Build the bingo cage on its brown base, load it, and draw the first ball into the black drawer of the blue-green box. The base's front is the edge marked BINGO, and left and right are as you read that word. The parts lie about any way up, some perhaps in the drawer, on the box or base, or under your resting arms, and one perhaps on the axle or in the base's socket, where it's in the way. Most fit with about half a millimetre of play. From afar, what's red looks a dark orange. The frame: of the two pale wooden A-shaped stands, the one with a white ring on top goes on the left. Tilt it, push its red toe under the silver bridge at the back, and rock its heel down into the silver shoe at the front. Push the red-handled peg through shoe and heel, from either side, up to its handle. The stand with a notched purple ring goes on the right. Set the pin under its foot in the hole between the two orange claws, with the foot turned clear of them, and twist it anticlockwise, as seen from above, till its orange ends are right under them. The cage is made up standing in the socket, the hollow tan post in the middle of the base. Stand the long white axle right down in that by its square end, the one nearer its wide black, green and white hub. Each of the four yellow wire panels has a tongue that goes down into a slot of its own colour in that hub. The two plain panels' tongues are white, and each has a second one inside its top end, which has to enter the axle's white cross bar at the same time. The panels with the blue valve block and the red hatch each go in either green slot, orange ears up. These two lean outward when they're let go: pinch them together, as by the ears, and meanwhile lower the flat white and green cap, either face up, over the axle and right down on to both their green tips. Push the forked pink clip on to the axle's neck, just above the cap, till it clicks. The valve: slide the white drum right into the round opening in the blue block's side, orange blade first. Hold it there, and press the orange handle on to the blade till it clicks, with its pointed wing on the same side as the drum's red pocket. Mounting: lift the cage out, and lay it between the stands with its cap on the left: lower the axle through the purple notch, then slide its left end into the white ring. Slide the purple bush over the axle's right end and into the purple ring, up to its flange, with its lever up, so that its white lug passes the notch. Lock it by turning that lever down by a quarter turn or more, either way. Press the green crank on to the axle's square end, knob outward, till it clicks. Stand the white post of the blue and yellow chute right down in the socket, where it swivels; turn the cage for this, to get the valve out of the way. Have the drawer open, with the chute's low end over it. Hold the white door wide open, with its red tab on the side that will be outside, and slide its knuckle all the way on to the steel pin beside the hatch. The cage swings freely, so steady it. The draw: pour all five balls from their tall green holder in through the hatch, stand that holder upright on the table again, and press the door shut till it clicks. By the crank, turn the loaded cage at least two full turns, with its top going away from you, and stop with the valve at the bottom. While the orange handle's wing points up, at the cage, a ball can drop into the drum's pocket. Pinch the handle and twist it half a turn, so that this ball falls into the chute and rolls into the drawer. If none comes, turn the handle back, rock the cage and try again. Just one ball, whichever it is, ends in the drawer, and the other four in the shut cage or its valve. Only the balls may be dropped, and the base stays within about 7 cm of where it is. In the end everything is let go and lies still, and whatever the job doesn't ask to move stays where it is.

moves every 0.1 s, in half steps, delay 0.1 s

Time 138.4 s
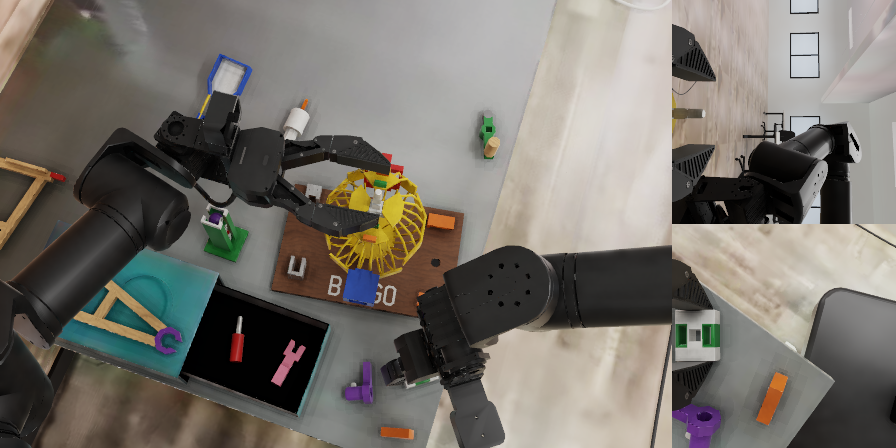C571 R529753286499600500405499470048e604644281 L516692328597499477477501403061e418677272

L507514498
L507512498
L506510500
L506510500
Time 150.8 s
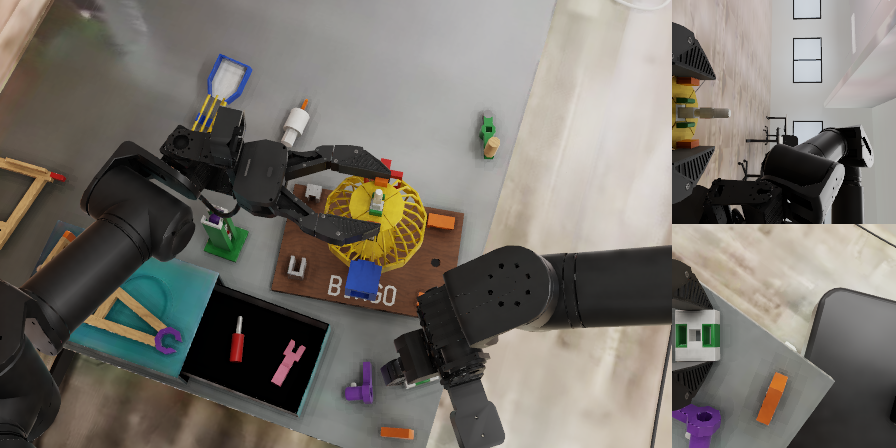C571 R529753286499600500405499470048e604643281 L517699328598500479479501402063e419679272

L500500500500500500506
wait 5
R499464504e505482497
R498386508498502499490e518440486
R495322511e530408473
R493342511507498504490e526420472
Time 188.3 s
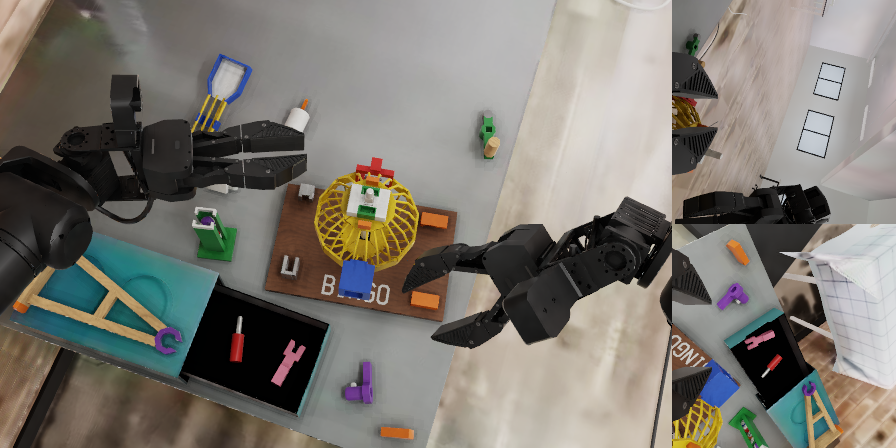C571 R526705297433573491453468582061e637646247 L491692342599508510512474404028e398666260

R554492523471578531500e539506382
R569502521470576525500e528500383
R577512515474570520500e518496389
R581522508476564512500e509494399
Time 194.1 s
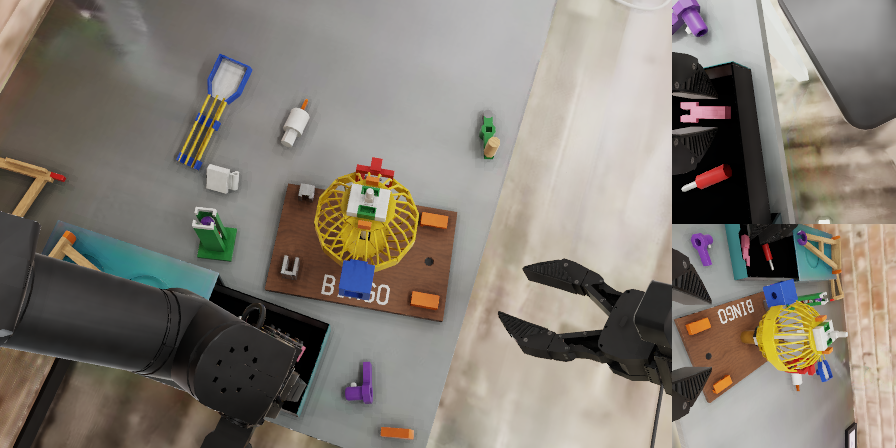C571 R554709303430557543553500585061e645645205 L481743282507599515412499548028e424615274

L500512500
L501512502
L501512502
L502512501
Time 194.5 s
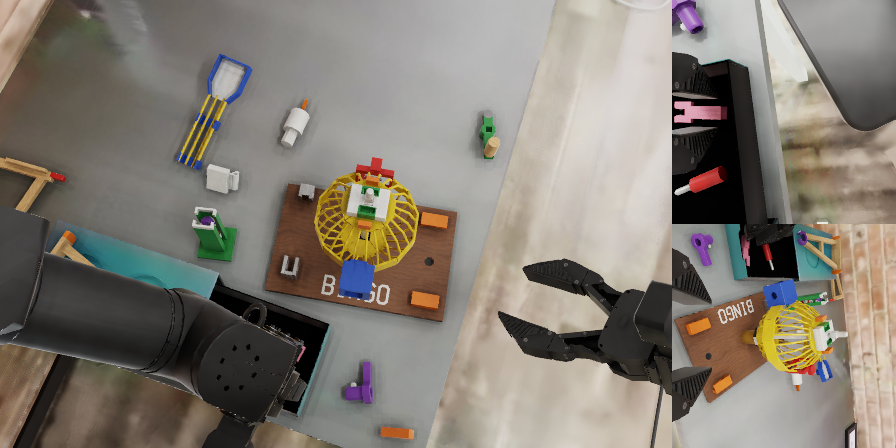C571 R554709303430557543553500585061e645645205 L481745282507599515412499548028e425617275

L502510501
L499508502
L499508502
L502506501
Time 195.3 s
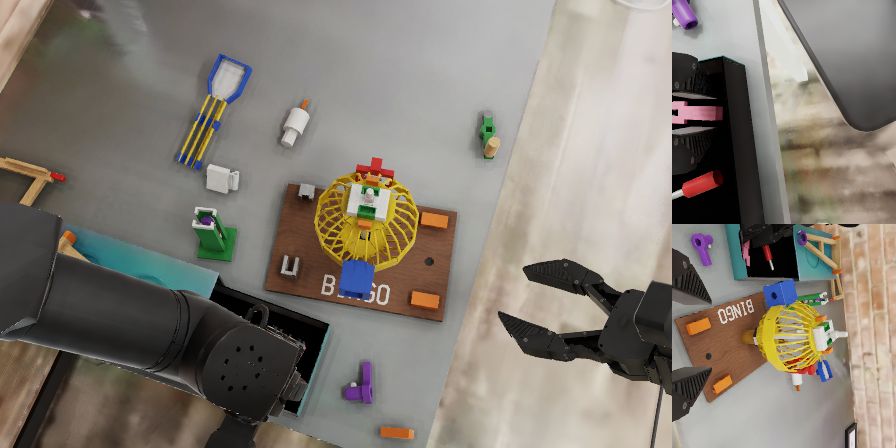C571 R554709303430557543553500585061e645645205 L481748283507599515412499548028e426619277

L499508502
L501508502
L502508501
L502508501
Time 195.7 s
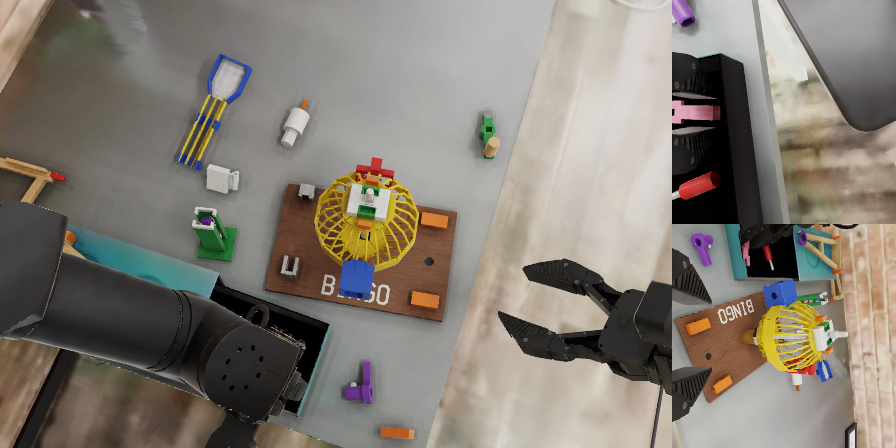C571 R554709303430557543553500585061e645645205 L481750283507599515412499547028e426620277

L500506500
hold
hold
hold
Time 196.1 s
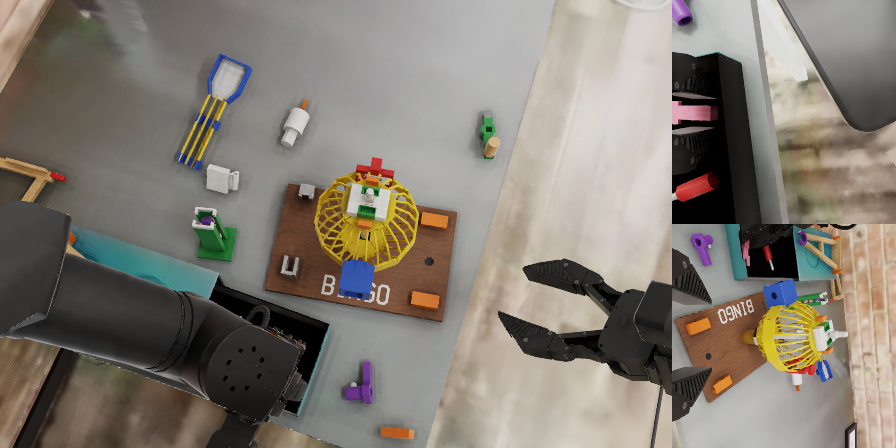C571 R554709303430557543553500585061e645645205 L481750283507599515412499548028e427621278

L501502502500500500472
L501500502500500500472
L500500500500500500481
L501500498500500500488
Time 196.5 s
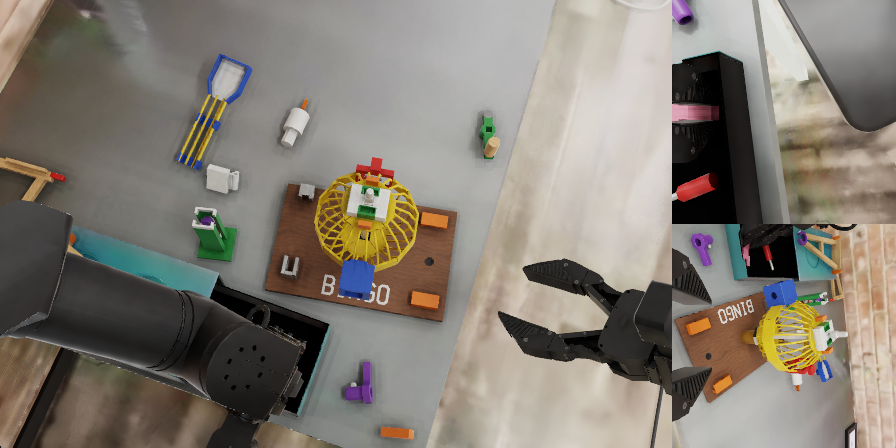C571 R554709303430557543553500585061e645645205 L481751283507599515412499547013e427621278

L500500500500500500487
L500500500498500499487
hold
hold
hold
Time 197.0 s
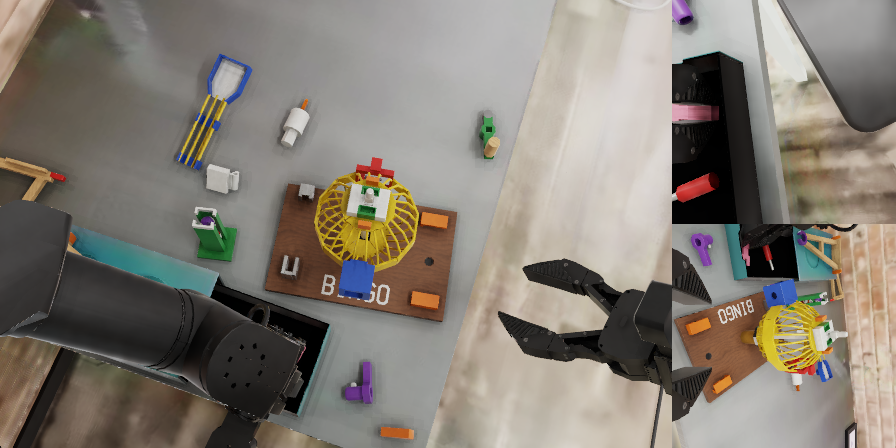C571 R554709303430557543553500585061e645645205 L481751283507599514412500548013e427620277

hold
L499474502e494480490
L499426502e484446469
L503412503e480440461
L507448506e490468476
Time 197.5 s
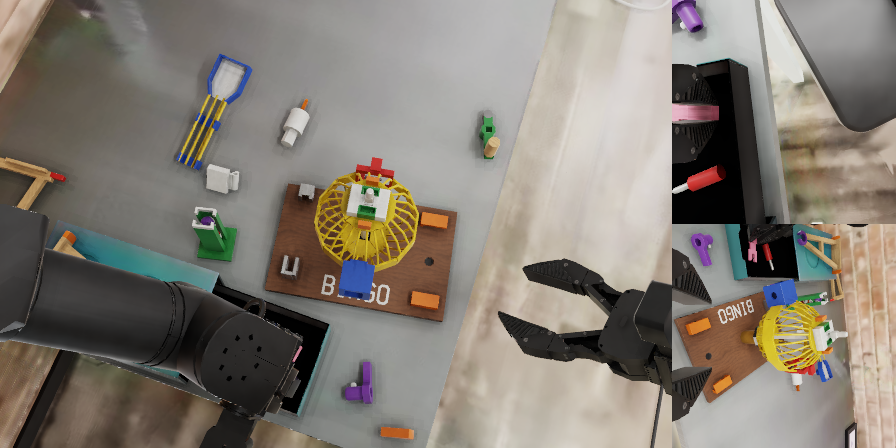C571 R554709303430557543553500585061e645645205 L480742283507599513412500547013e425616275

L503486503
hold
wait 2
L506496500501504498490e499498498
L525484501501510490490e486498492
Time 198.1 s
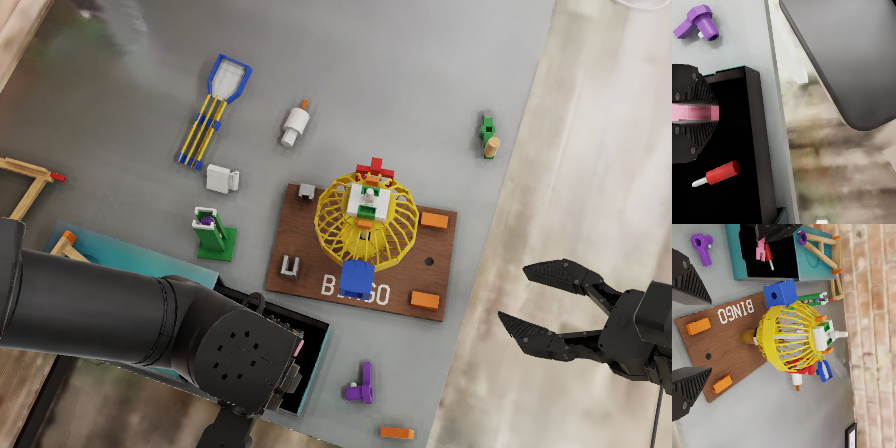C571 R554709303430557543553500585061e645645205 L481738283507599514412500548013e423612272

L547466503502520478490e470496481
L559446504503530468490e456494471
L560430502506538464490e446494462
L549418501507544467490e440498454
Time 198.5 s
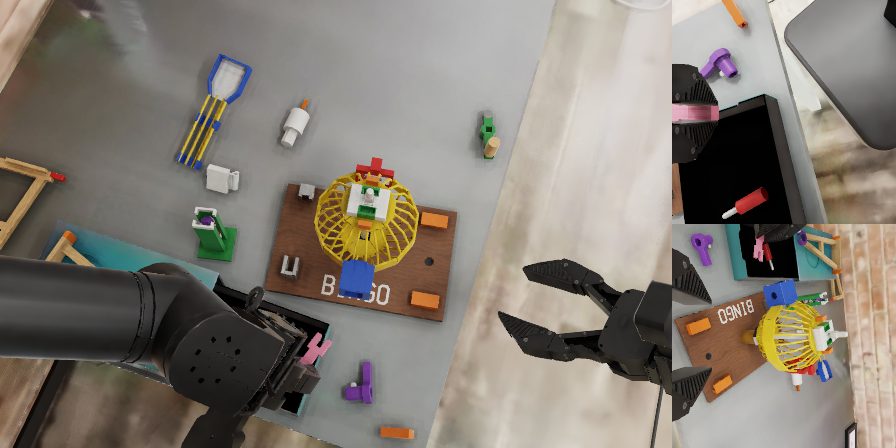C571 R554709303430557543553500585061e645645205 L491730283527596512423514563013e417612268

L534412497508546471490e439502450
L512410501513544477490e436506445
L488416505513542483490e437510441
L469424506513536489490e443514443
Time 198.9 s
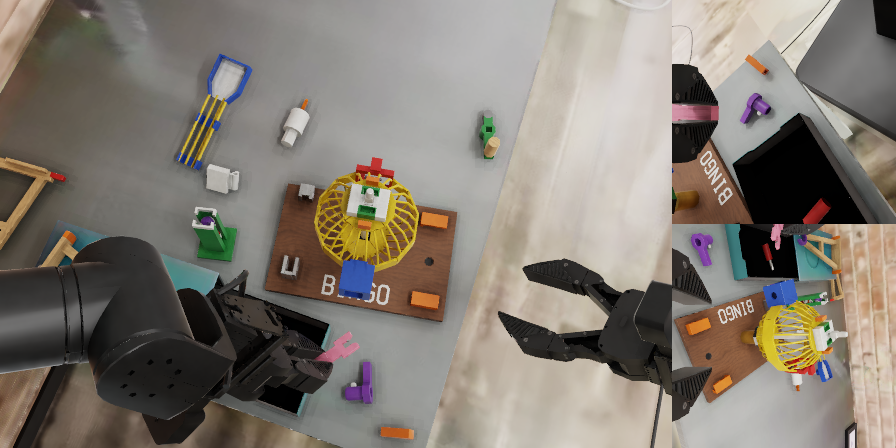C571 R554709303430557543553500585061e645645205 L496715282546589505449522583013e405612259

L455434513514528495490e449518445
L449444513512520501490e457520451
L451454513512514503490e465518459
L461466514510508503490e474516468
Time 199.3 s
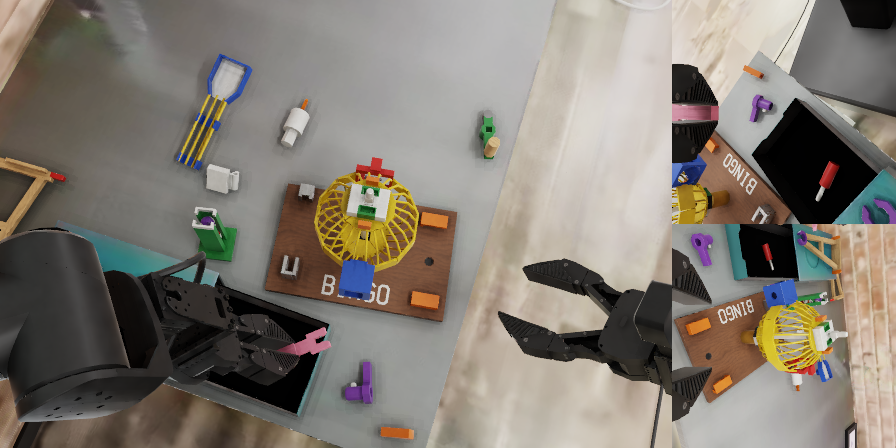C571 R554709303430557543553500585061e645645205 L485701284549587501470516594013e394616248

L477480508506504502490e484510481
L491490504e494504490
hold
hold
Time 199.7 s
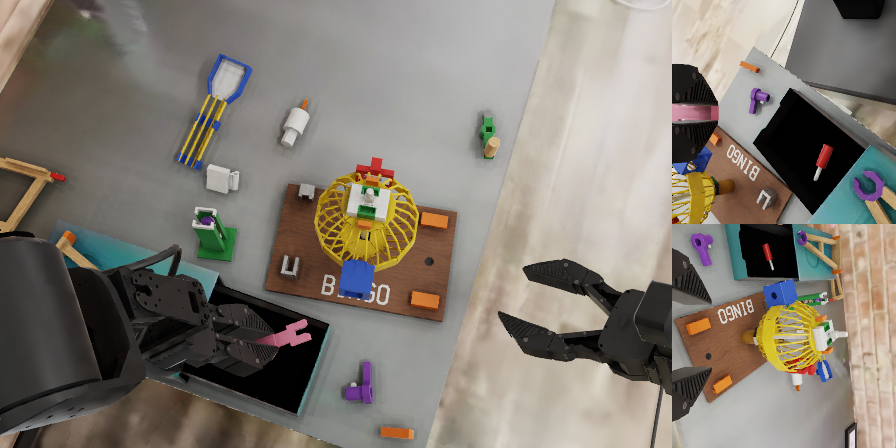C571 R554709303430557543553500585061e645645205 L481698285549587503473512596013e392618244

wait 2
L501500513e505496505
L504498545503504503490e522484525
L512496586506510508490e546470552
L520494617507514512490e571464573
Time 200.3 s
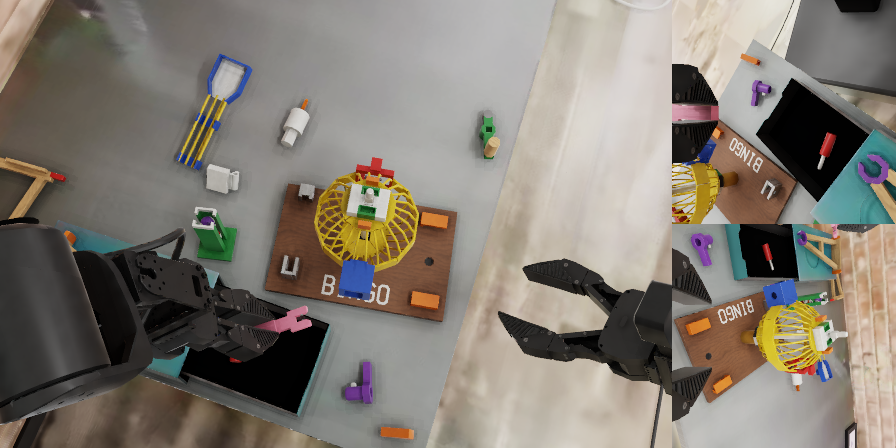C571 R554709303430557543553500585061e645645205 L481697292547588503476510597013e395615248

L530496633508518515490e589468584
L541500630507522519490e601478586
L547504615505524518490e606490581
L553506595504524516490e600500567
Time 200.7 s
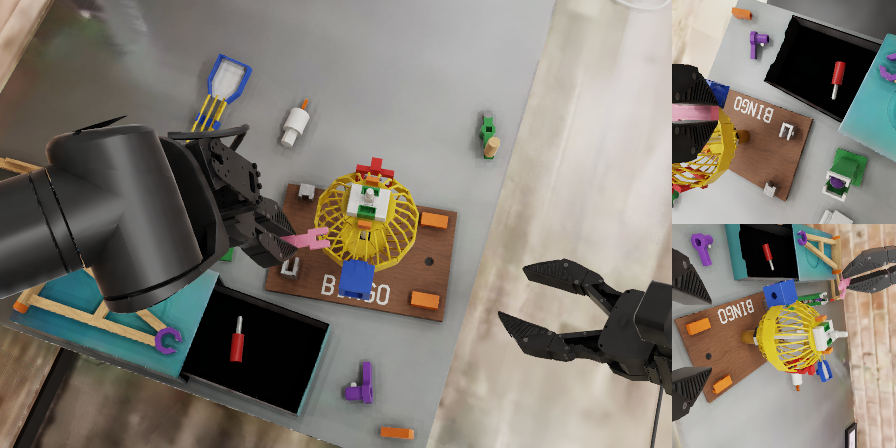C571 R554709303430557543553500585061e645645205 L487697317536593502490502600013e412610263

L544508568502520515490e581506551
L531506540502512509490e552508531
L514502516e520504512
L503500503
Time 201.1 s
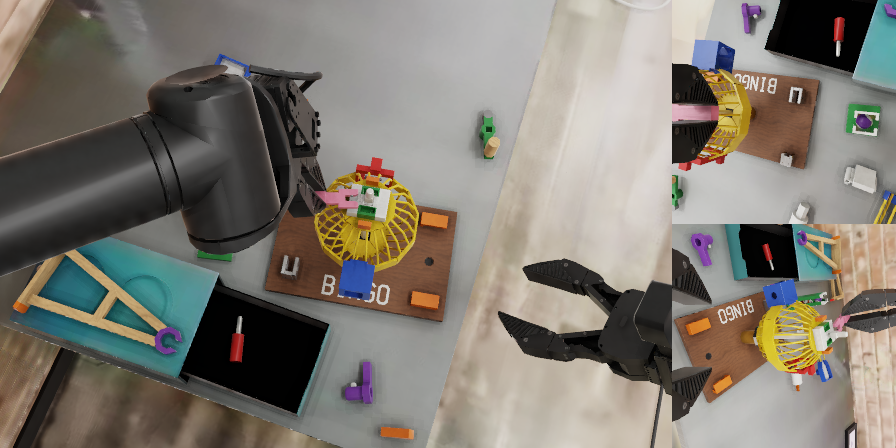C571 R554709303430557543553500585061e645645205 L494698329527596500502499600014e427610272

hold
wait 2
L504504499502498501490
L505506495503496503490
L507506496
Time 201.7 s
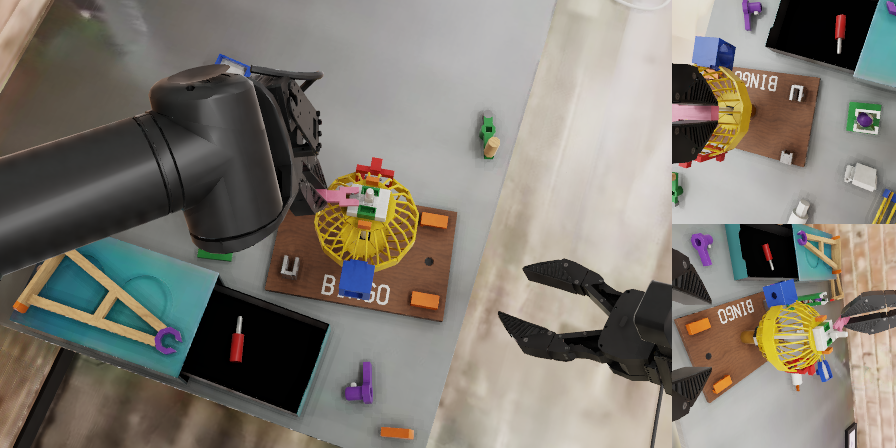C571 R554709303430557543553500585061e645645205 L495698329527596501501499600014e427610273

L511504499
L512504501
L513502499
L508502500
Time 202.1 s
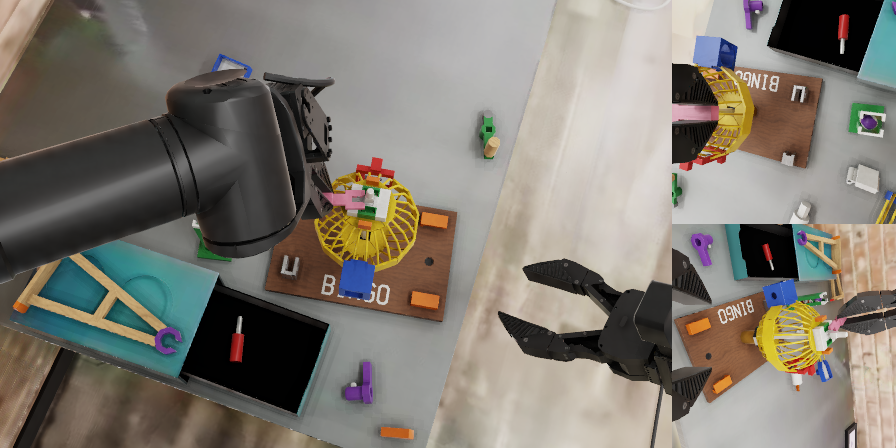C571 R554709303430557543553500585061e645645205 L497699329526597502501498600014e429610273

L508502500
L510502501
L513502499
L513502497
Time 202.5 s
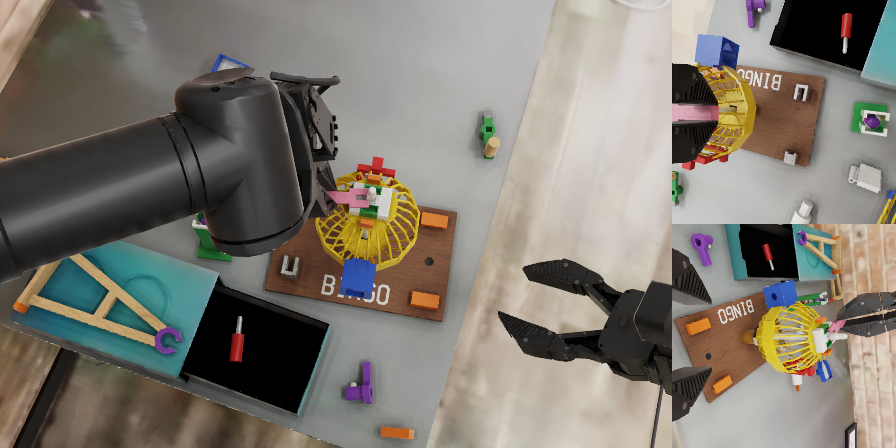C571 R554709303430557543553500585061e645645205 L498699329526597502500498600014e430610274

L511502497
L514502495
L514502495
L515502498
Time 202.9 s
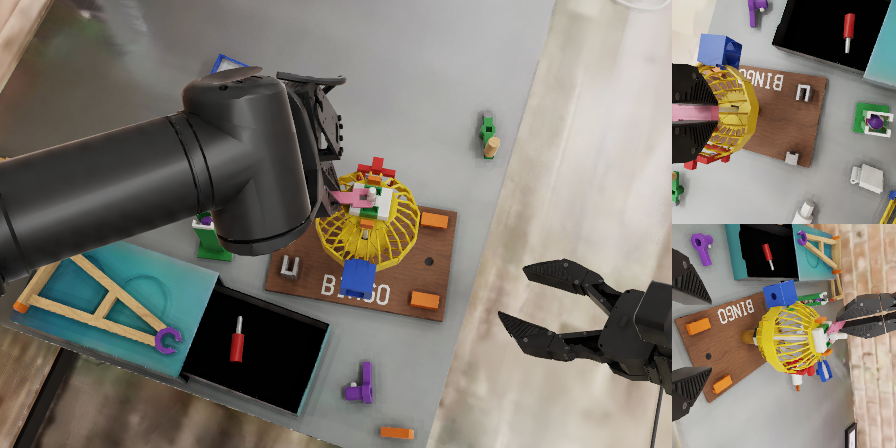C571 R554709303430557543553500585061e645645205 L499699329525597502500498600014e431610274

L515502498
L518502497
L520502495
L522502496
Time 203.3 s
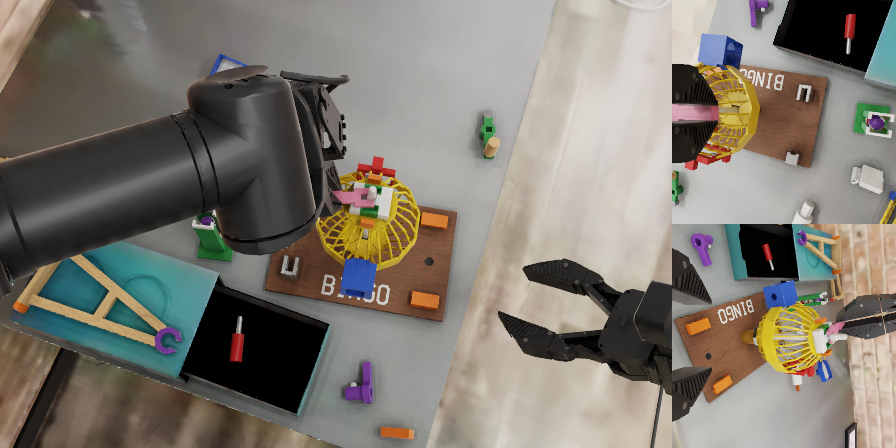C571 R554709303430557543553500585061e645645205 L499699329525597502499498600013e432610274

L521500498
L519500497
L516502496
L511502497
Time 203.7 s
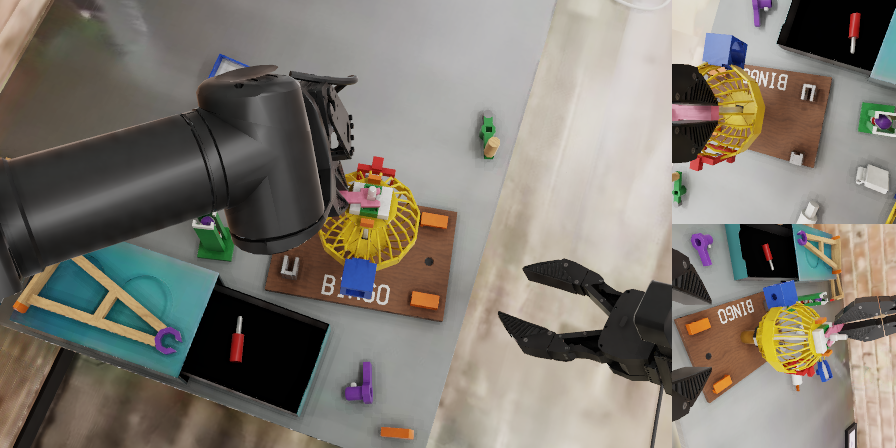C571 R554709303430557543553500585061e645645205 L501699329525597502500498600013e434610275

L509500496
L509500496
L509500496
L509500496
L509500496
L509500496
L509500496
L509500496
L509500496
L509500496
L509500496
L505500497
L502500499
hold
L502500499499502498524
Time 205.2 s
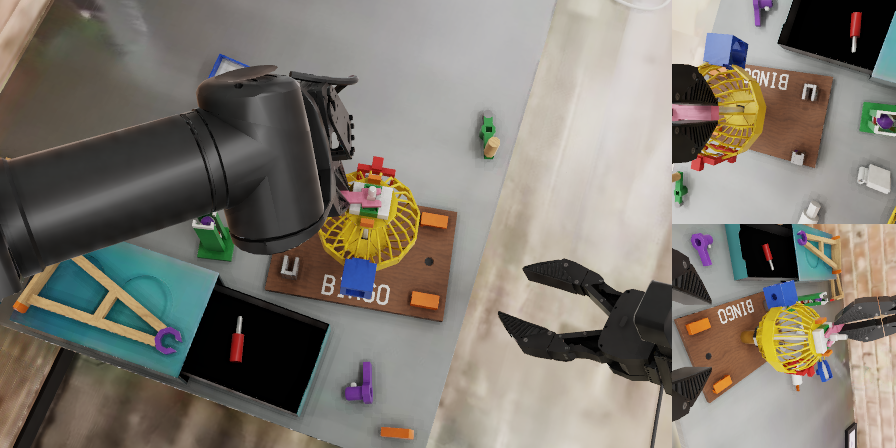C571 R554709303430557543553500585061e645645205 L501699330525597502500498600013e434610275

L502500499499502498524
L502500499500500500520
L498500501500500500508
hold
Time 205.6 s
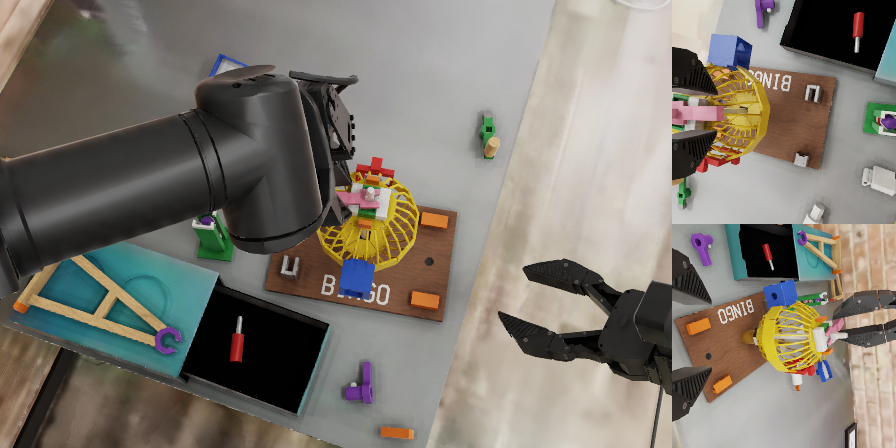C571 R554709303430557543553500585061e645645205 L502699329527596501501498600035e433610275

hold
hold
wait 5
L492472500e496486491
L475414499e488460470
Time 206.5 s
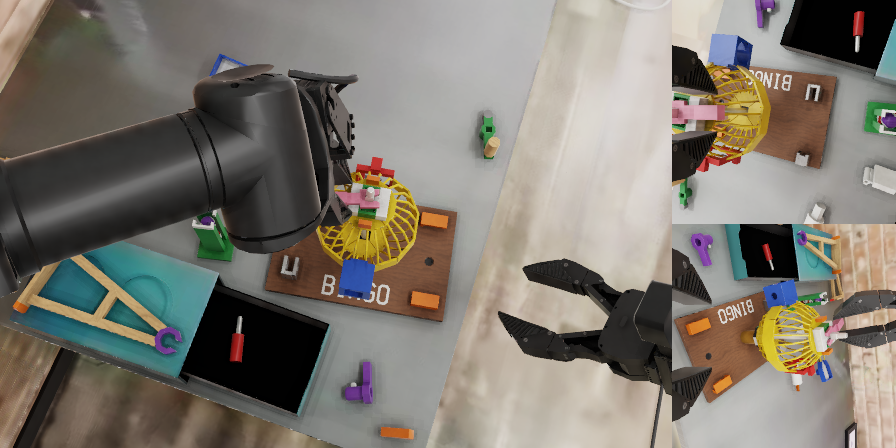C571 R554709303430557543553500585061e645645205 L502698329527596501501499600036e433609274

L472396503e485454463
L485438508e493474479
L497484503
hold
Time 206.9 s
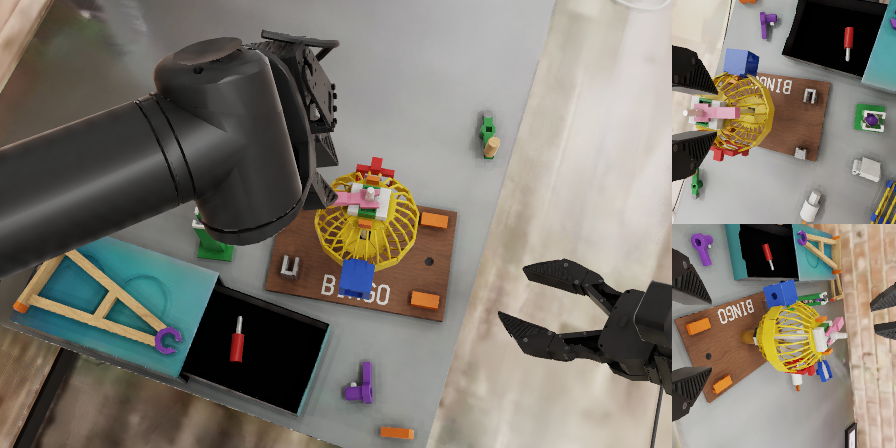C571 R554709303430557543553500585061e645645205 L498684329527596501501498600036e431604270

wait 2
L503502497e500500500
L508508488495498496500e498504501
L513516475486496490500e493510504
L520524464479496484500e487518509
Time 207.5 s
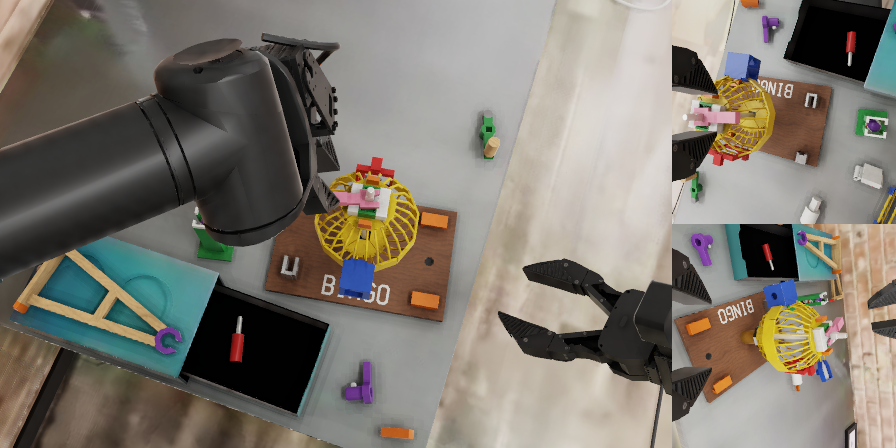C571 R554709303430557543553500585061e645645205 L499685327529596498500502600036e430604270

L526528457476494481500e483524510
L531530446471490478500e480530511
L539524440466488472500e476534512
L547516436461488469500e474540512
